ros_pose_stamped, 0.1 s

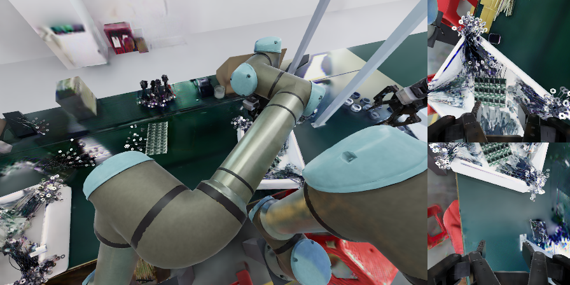R 317 -696 339, 23 -2 -97, 97 -9 23, 58. L 473 -331 246, -23 -8 -97, 91 34 -24, 57. Camera 151 -2 779, 49 -18 -85, -33 -94 0
right_pose: {position: {x: 0.3172, y: -0.6958, z: 0.3389}, orientation: {x: 0.733, y: 0.671, z: 0.077, w: 0.086}}
right_gripper: {position: 0.0575}
left_pose: {position: {x: 0.4731, y: -0.3309, z: 0.2464}, orientation: {x: -0.567, y: -0.815, z: 0.099, w: 0.070}}
left_gripper: {position: 0.0568}

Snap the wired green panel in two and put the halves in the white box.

finished: true
